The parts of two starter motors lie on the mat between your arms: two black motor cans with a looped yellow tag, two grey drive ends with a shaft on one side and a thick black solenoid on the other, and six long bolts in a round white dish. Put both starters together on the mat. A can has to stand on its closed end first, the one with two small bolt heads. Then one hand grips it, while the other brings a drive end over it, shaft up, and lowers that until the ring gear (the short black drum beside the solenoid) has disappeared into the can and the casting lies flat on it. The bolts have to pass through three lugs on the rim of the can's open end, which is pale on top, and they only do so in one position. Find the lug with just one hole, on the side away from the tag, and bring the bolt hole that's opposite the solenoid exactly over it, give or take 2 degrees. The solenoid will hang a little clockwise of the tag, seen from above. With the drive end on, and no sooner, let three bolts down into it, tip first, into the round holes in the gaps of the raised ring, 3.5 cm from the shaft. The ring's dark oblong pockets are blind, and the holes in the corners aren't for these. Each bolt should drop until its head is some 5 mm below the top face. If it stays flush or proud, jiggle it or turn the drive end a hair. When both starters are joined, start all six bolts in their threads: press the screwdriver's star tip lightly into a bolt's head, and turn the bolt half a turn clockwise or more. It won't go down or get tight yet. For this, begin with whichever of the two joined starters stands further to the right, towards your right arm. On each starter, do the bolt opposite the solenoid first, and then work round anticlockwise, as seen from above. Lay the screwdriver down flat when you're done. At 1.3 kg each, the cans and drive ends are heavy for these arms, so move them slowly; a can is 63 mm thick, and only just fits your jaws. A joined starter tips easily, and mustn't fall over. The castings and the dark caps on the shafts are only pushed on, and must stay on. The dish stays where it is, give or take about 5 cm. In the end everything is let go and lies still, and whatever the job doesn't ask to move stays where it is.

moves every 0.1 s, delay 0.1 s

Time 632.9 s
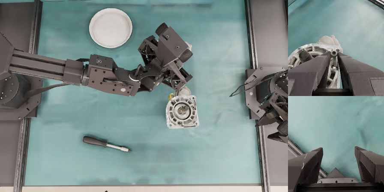C579 R581649254472592472431501572039 L528648314558558557569502428007

L500517501
L501519501
L500519501
L500517501
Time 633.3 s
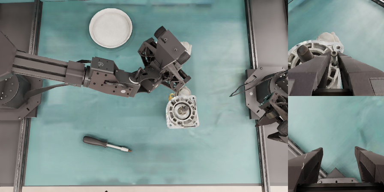C579 R581649254472592472431501572039 L528652314558557558570501428007

L500508501
L500504501
L500503502
L500503501
